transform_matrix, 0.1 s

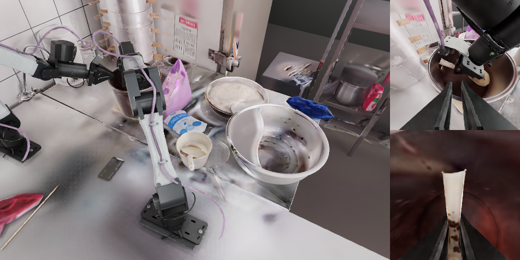R 436 82 97, 48 33 -82, 56 -83 -1, 15. L 364 147 177, 70 -61 -37, -67 -74 -4, 15. Camera -309 -545 783, 64 30 -71, 44 -90 2
right matrix: 0.678 0.558 0.478 0.436 0.452 -0.830 0.327 0.082 0.579 -0.006 -0.815 0.097; gripper: 0.015
left matrix: 0.246 -0.670 0.700 0.364 -0.275 -0.741 -0.613 0.147 0.929 -0.042 -0.366 0.177; gripper: 0.015

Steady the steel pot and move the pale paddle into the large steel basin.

right matrix: 0.628 0.558 0.542 0.436 0.424 -0.830 0.364 0.082 0.653 0.002 -0.757 0.149; gripper: 0.000
left matrix: 0.338 -0.667 0.663 0.356 -0.310 -0.745 -0.591 0.152 0.889 -0.005 -0.458 0.149
